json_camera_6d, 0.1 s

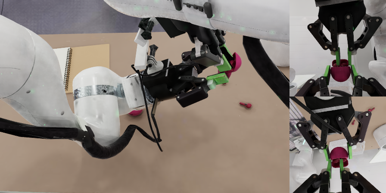R 152 -69 558, 58 59 56, 27 -79 55, 22. L 158 -59 585, 82 -22 -52, -17 78 -60, 49. Camera 694, -8 -62 -78
{"right": {"position": [0.152, -0.069, 0.558], "rotation": [-0.765, 0.169, 0.621, 0.275, -0.787, 0.552], "gripper": 0.022}, "left": {"position": [0.158, -0.059, 0.585], "rotation": [-0.540, -0.580, -0.609, -0.170, 0.784, -0.597], "gripper": 0.049}}

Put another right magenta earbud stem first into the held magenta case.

{"right": {"position": [0.154, -0.078, 0.547], "rotation": [-0.807, 0.122, 0.578, 0.277, -0.787, 0.552], "gripper": 0.031}, "left": {"position": [0.158, -0.059, 0.585], "rotation": [-0.540, -0.581, -0.609, -0.170, 0.784, -0.597], "gripper": 0.009}}
